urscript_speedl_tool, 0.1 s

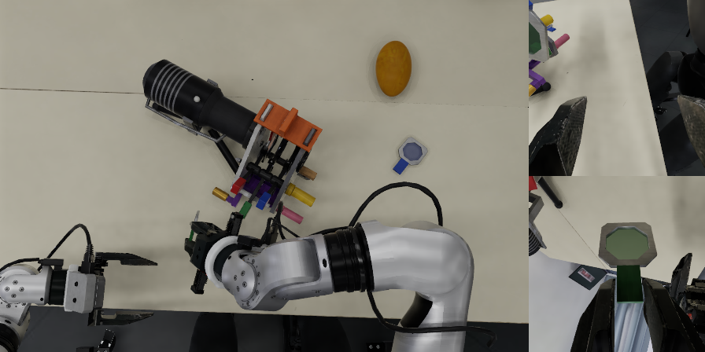R -97 642 83, -55 73 41, -27 32 -91, 17. L -172 711 11, 94 34 -2, -6 12 -99, 65. Camera 840, 0 97 25, 100 0 0

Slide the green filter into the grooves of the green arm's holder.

speedl(in_tool([-0.004, -0.131, -0.042, 0.40, -0.04, 0.08]), a=5) # right
rq_move(255) # right
speedl(in_tool([0.000, 0.000, 0.000, 0.00, 0.00, 0.00]), a=5) # left
rq_move(48) # left
